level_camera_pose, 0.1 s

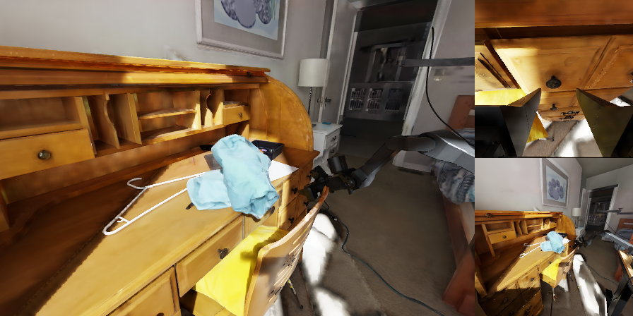R 289 453 812, -63 49 60, 69 0 72, 57. Camera 534, 0 35 94, 100 1 0
R572613453437549560569500572057

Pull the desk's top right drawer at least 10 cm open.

R571614454436547561569500572057
